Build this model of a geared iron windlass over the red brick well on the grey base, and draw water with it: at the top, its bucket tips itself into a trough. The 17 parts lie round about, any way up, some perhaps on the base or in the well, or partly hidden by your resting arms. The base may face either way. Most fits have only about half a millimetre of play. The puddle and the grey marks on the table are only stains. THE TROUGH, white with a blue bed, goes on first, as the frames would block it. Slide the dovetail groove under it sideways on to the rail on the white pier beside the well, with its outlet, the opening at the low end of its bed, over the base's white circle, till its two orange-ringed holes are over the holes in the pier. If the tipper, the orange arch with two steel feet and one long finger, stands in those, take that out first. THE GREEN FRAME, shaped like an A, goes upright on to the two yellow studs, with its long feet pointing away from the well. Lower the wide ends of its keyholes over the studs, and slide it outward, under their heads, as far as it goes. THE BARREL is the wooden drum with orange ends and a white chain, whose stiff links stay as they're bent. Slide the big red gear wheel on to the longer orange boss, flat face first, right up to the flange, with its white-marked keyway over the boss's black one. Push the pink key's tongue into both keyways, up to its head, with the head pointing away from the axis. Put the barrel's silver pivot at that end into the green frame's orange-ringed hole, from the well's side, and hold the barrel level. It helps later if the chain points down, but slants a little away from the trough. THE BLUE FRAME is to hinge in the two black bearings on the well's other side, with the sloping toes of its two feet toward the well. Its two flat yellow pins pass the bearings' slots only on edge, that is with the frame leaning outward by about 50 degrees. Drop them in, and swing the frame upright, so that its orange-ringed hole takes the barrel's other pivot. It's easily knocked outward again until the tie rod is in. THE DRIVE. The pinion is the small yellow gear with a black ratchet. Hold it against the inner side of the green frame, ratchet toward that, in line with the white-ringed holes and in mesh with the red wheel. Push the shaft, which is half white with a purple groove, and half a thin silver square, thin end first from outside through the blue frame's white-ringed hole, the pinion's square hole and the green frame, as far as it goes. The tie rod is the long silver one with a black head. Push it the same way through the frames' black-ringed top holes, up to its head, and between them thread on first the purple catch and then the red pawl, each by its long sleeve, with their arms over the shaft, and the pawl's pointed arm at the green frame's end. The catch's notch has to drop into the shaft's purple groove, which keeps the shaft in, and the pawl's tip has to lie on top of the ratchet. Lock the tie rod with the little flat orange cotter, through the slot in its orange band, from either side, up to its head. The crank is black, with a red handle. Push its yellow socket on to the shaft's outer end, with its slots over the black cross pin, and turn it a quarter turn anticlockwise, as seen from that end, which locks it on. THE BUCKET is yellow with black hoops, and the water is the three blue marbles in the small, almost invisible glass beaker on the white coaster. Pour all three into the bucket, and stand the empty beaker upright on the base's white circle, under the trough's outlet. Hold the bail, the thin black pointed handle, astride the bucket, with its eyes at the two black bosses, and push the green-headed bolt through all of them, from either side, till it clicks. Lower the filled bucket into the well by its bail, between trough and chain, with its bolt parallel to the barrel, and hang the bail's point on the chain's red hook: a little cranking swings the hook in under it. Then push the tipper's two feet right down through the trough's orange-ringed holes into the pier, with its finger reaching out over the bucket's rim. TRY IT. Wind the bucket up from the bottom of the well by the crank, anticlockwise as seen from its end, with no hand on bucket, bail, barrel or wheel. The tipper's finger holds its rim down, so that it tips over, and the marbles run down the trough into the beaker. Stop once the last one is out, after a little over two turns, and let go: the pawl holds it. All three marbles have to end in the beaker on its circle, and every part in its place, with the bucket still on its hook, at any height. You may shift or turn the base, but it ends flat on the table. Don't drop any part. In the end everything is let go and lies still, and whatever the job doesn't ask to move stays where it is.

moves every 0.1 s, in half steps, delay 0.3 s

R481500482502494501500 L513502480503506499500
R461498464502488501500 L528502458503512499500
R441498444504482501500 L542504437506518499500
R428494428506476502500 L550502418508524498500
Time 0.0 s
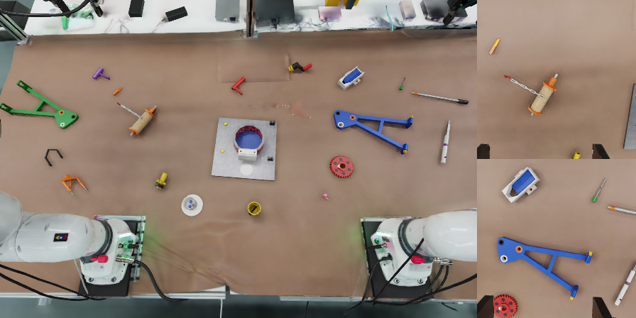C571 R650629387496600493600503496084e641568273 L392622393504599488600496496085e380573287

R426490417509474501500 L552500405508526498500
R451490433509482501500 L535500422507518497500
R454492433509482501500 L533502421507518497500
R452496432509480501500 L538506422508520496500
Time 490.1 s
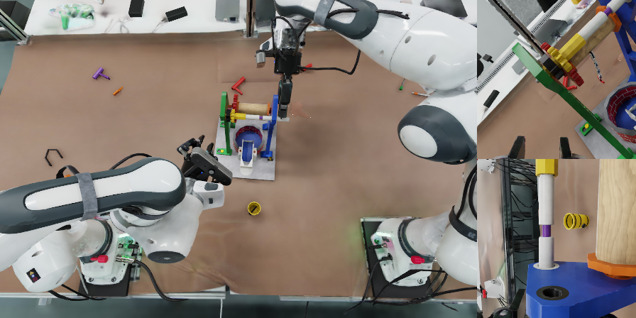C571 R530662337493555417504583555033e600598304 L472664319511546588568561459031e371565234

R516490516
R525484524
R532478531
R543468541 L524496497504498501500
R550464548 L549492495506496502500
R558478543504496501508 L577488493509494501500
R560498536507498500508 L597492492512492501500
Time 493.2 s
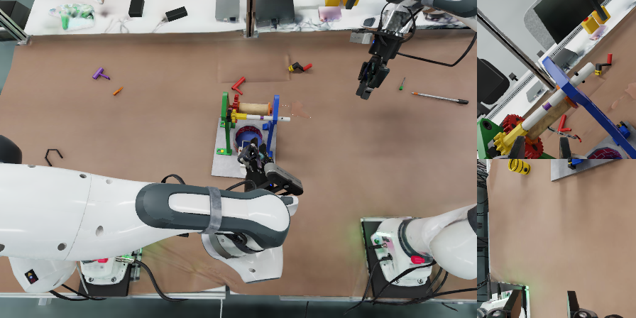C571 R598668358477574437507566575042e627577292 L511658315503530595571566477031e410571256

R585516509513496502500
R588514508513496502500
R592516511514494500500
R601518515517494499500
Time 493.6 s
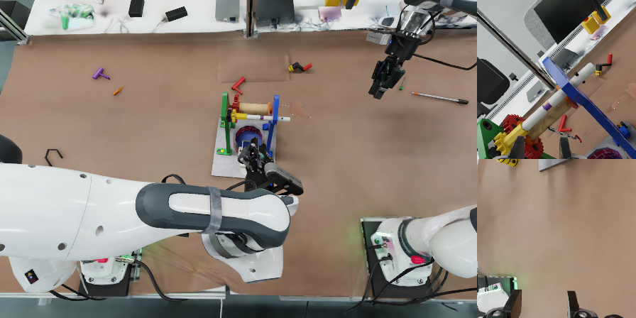C571 R609670360474577442508562578042e630575289 L511658315503530595571566477031e410571256

R584514511514494500500
R587514510514494500500
R592514511514494500500
R602516513517494499500
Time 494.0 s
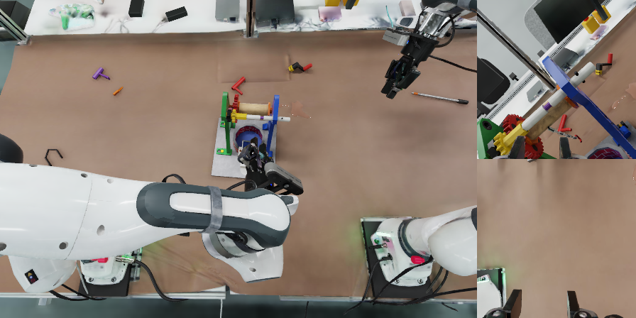C571 R621672362472580446509558581042e634574288 L511658315502530595571566477031e410571256

R585514509513494499500
R588514508513496499500
R592514511514494500500
R601516515516494498500
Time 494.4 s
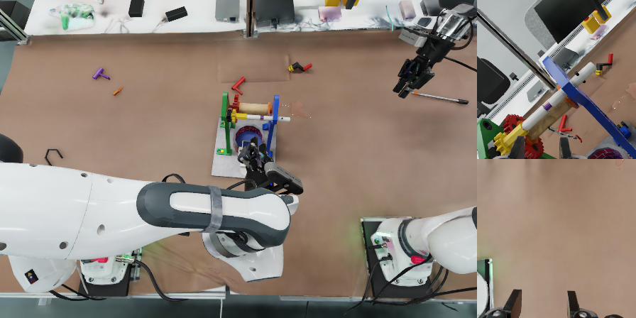C571 R633675365469582452510553584042e636574288 L511658315502530595571566477031e410571256

R587514510513494499500
R589516511513494499500
R592520513514494497500
R599524518514494497500
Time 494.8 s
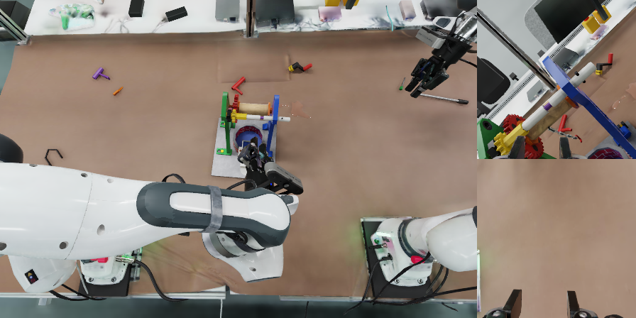C571 R643676366467584457511549587042e639574288 L511658315502530595571566477031e410571256

R584522515511494498500
R587524517511494498500
R591528522511494498500
R600530526513496499500
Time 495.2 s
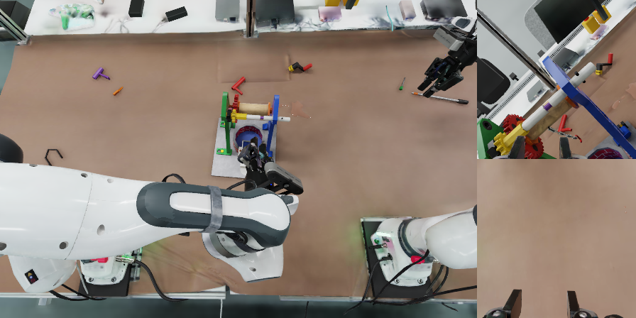C571 R656678368465586464513543590042e642574288 L511658315502530595571566477031e410571256

R584526525510496499500
R586524529511496502500
R590524534512496501500
R600526538512496501500
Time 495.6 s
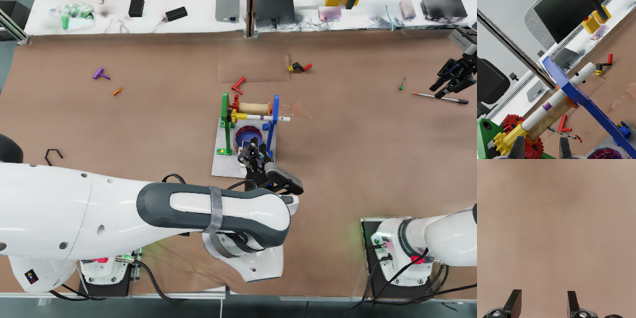C571 R666680369465588469514538591042e644574289 L511658315502530595571566477031e410571256

R586524533510494499500
R589526533510494499500
R592528535510494499500
R603528537513496499500
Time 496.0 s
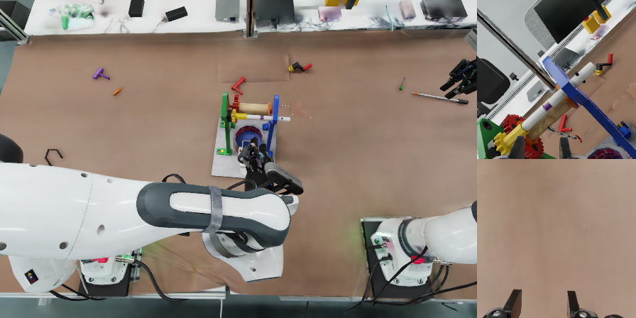C571 R679683371462589475516533593042e647577292 L511658315502530595571566477031e410571256

R589524533510494499500
R591526532510494499500
R593528533510494499500
R599532535513496499500
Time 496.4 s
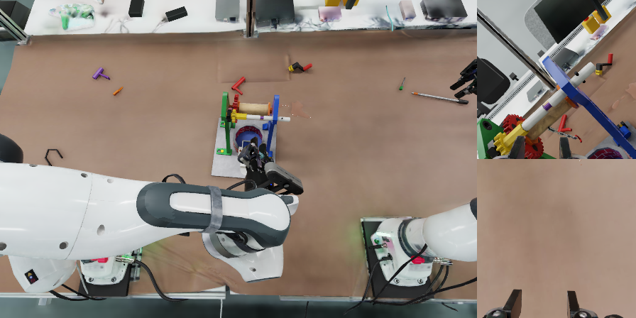C571 R691686373460590481517528594042e651580297 L511658315502530595571566477031e410571256

R585528531510494499500
R588530530510494499500
R589532533510494499500
R595534535512494501500
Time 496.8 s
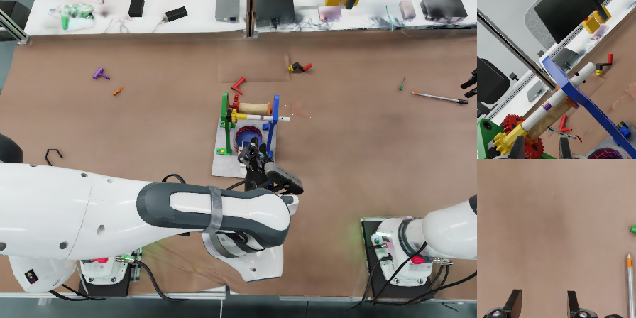C571 R702689376458590487520522595042e655584301 L511658315502530595571566477031e410571256

R581532530509492501500
R584534530509492501500
R584536530509492501500
R590536531511494502500
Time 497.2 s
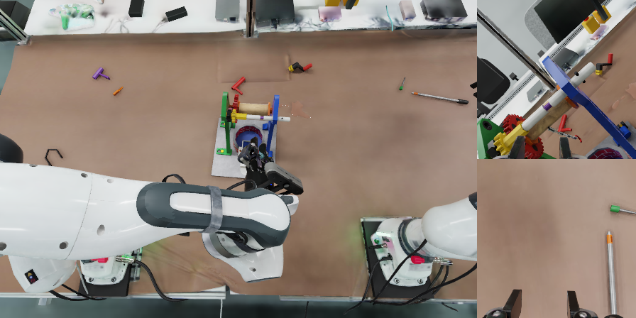C571 R714692379458590494522517596042e661589305 L511658315502530595571566477031e410571256

R574532526508492503500
R575536524508492503500
R578540528509492504500
R584544530509492504500
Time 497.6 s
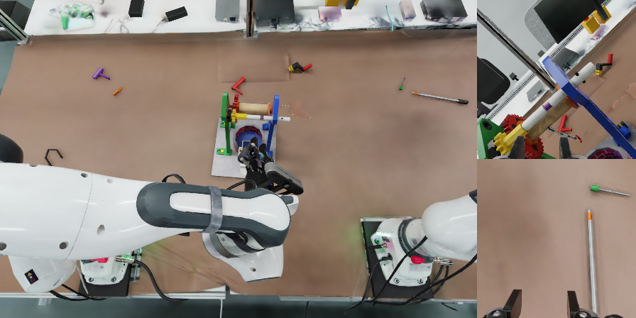C571 R726696382457590501524511596042e668596308 L511658315502530595571566477031e410571256

R570538525508492503500
R568542524508490503500
R558542525508490503500
R554542524508490503500
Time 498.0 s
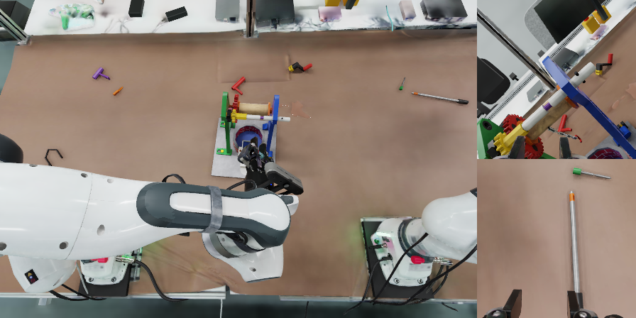C571 R737700384456590507527506596042e676603309 L511658315502530595571566477031e410571256

R548540522506490502500
R537534517503490502500
R519534515502488501500
R506532513502488501500
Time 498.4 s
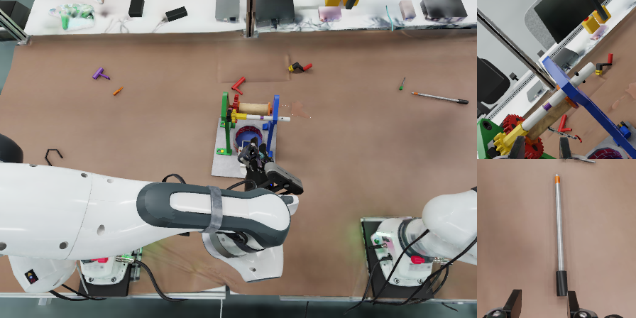C571 R746705387455589512528502596042e683612310 L511658315502530595571566477031e410571256

R497532512502488501500
R495530511502490501500
R496530509502490501500
R499532509501490498500
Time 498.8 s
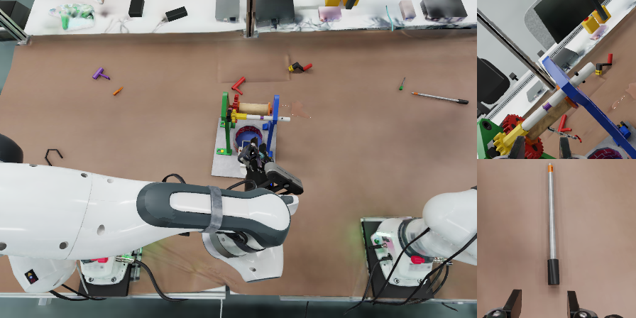C571 R750708388455588513528501596042e687617310 L511658315502530595571566477031e410571256

R502534508501490498500
R503530509502490497500
R506524509502490497500
R506520509504490498500
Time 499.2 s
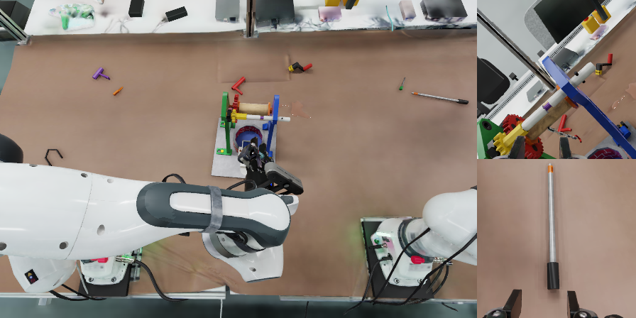C571 R749711388453588512528501596042e687619310 L511658315502530595571566477031e410571256

R506516509504490498500
R506516509502490497500
R506516509502490497500
R506516509502490497500
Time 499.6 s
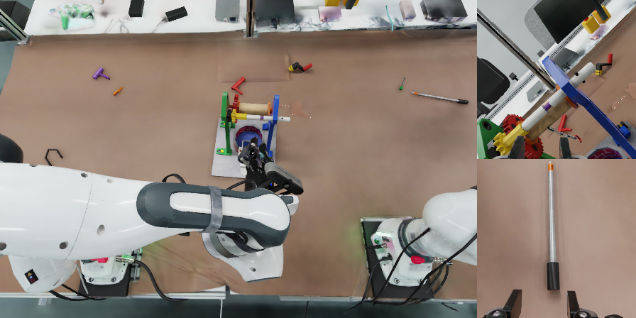C571 R749712389453588512528501596042e687620311 L511658315502530595571566477031e410571256

R504518508502490497500
R506518506502490497500
R506518506502490497500
R506518506501490498500
R506518506501492498500
R506518506501492498500
R506518506501492498500
R504516508501490498500
R504516508502490497500
R503516507501490498500
R503516507501492498500
R503516507501492498500
R504516505501492498500
R504516505501492498500
R504516505501492498500
R503516507501492498500
R503516507501492498500
R504516505501492498500
R504514505501492498500
R505510503501492498500
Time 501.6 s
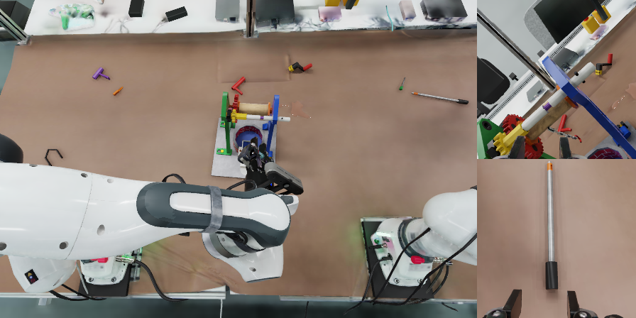C571 R749712389453588513528501596042e688620311 L511658315502530595571566477031e410571256

R505510503501492498500
R503510502501492498500
R503510502501492498500
R502510501501492498500
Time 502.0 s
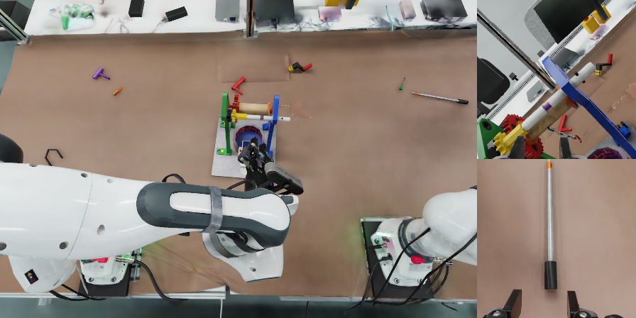C571 R749713389454588512527501596042e688621311 L511658315502530595571566477031e410571256

R501488503497500498500
R501466503494506498500
R498452503485520497500
R494440501477532499500
R489442498472538498500
R484450494469540499500
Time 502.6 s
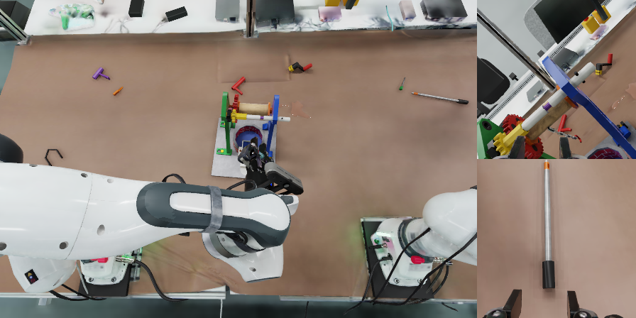C571 R749711390454588513530501595042e688620311 L511658315502530595571566477031e410571256

R481460492468542498500
R481468489467542499500
R478474486467544499500
R478476483468544498500
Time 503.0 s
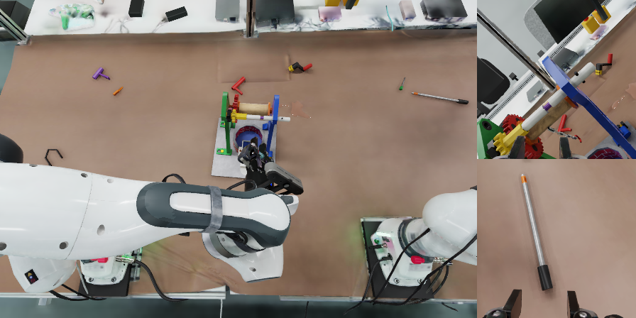C571 R750703392457589514550511586042e686617311 L511658315502530595571566477031e410571256

R478478483468544498500
R476478482468544498500
R478480483469544496500
R479480481469546496500
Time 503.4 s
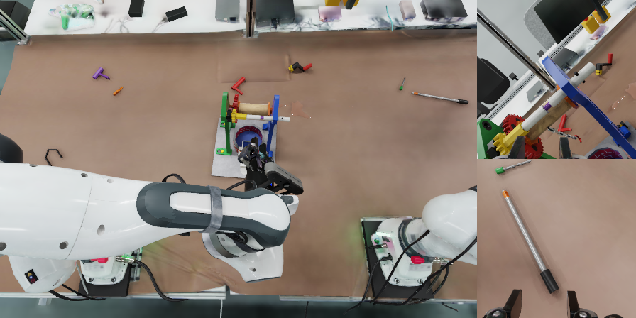C571 R749699394460591513567520571042e684615311 L511658315502530595571566477031e410571256

R479482481470546494500
R479484481470546494500
R481484482471546493500
R481486485471546493500
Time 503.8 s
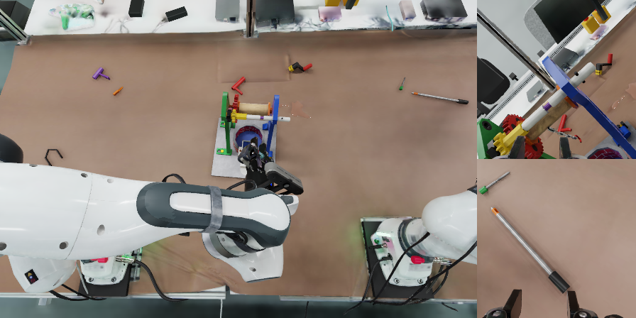C571 R746696394462592511584529546042e680613313 L511658315502530595571566477031e410571256

R481488485472546491500
R483488486472548491500
R481490485475548491500
R481490485475548491500
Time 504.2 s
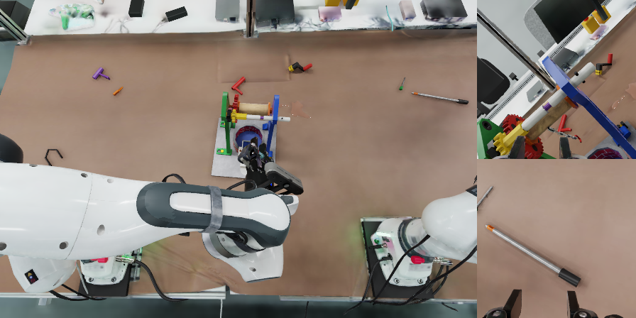C571 R744694394465593508593533519042e677610314 L511658315502530595571566477031e410571256

R480490484475548491500
R480488484475548491500
R480490484476548489500
R480490484478548490500
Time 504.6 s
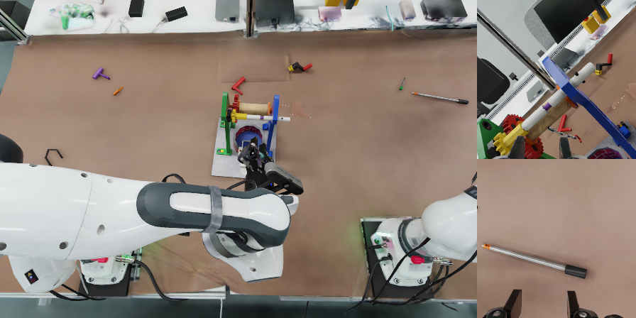C571 R742692395469595507594532490042e673608315 L511658315502530595571566477031e410571256

R478492486478548490500
R477492484478548490500
R477492484479548488500
R477494484481548489500
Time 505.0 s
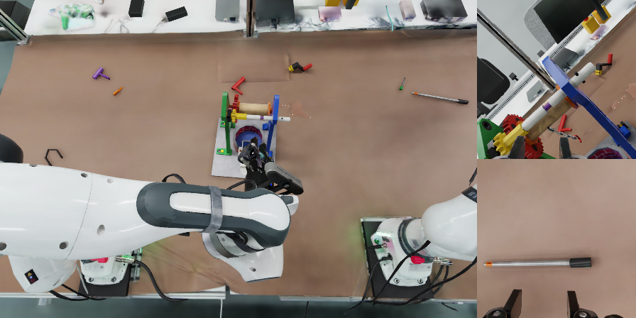C571 R739691396472596505588528462042e668606315 L511658315502530595571566477031e410571256

R476494486482550488500
R474494485482550488500
R474496485483550489500
R472496484483550489500
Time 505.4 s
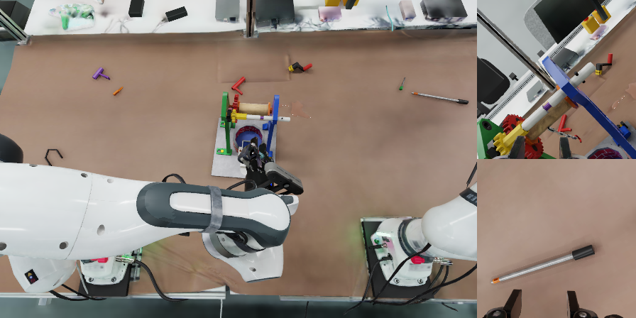C571 R737691396476597504577522440042e664605316 L511658315502530595571566477031e410571256

R474498485483550489500
R472498484486550488500
R471500486486550488494
R471502486486550488494
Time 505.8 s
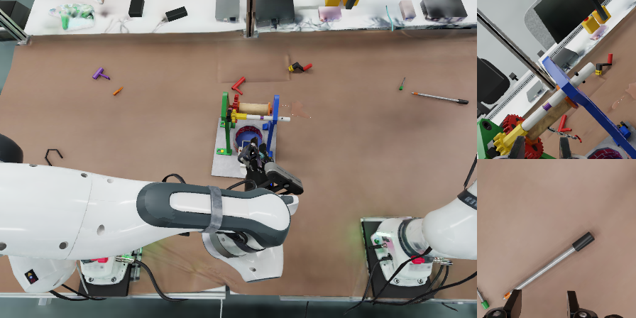C571 R733691397480598503555514418042e659603317 L511658315502530595571566477031e410571256

R468504486488550489494
R470506487489550488500
R469512489491550489500
R467514488492550490500
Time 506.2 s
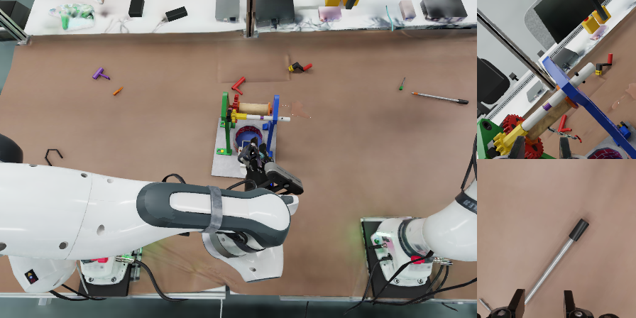C571 R729692398484599503530507405036e653601317 L511658315502530595571566477031e410571256

R465524488492550490500
R463530490495550489500
R467544492497544491500
R473552494498536492500
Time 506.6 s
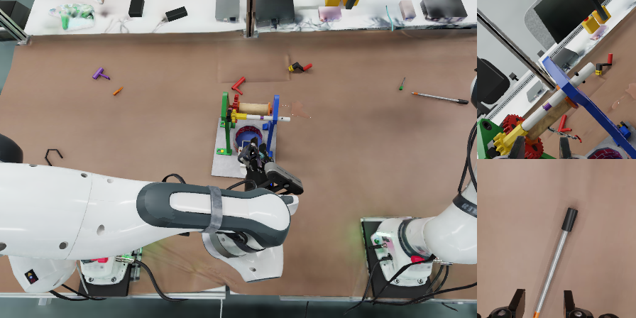C571 R726695398489599501503502400036e647601318 L511658315502530595571566477031e410571256

R480552494499528494500
R490538493499516494500
R498534496497508493500
R499530497499502494500
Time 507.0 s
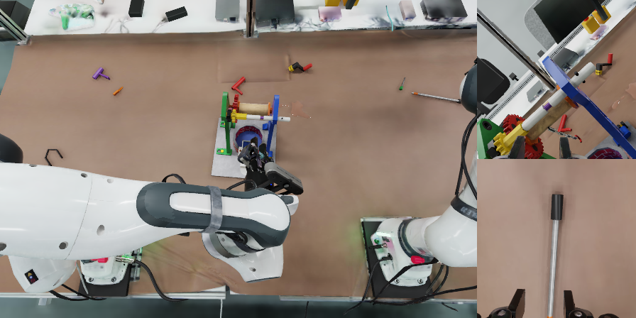C571 R721701398492600502479500402036e642600318 L511658315502530595571566477031e410571256

R500530500
R500528500
R500526500
R502526501499498494500
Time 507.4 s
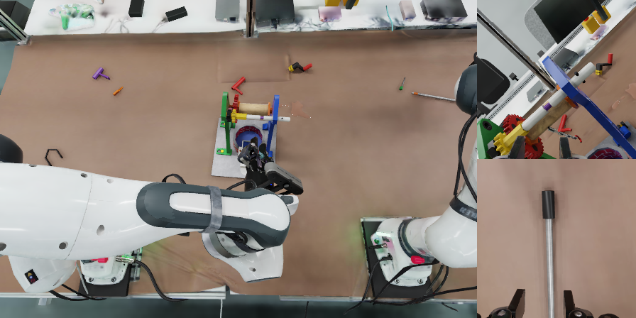C571 R720706397493600502473500404036e641602319 L511658315502530595571566477031e410571256

R502524501
R502524501
R502518501
R502512501
